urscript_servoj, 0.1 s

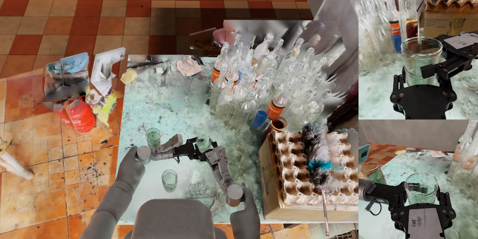R joints -16 11 -8 -106 6 8 13, 476 -129 165, 91 37 -16, 38 -93 0, 62. L joints -33 3 37 -42 -19 -19 -58, 481 -124 125, 17 -98 -7, -99 -17 0, 61. Camera -32 4 1272, 50 -2 -87, -2 -100 2
servoj([-0.2761, 0.1857, -0.1355, -1.8515, 0.1050, 0.1371, 0.2182]) # right
rq_move(30) # right
servoj([-0.5684, 0.0504, 0.6494, -0.7259, -0.3286, -0.3300, -1.0075]) # left
rq_move(32) # left

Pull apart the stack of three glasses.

servoj([-0.2743, 0.1901, -0.1337, -1.8686, 0.1093, 0.1541, 0.2179]) # right
rq_move(84) # right
servoj([-0.5684, 0.0505, 0.6512, -0.7263, -0.3301, -0.3293, -1.0065]) # left
rq_move(84) # left
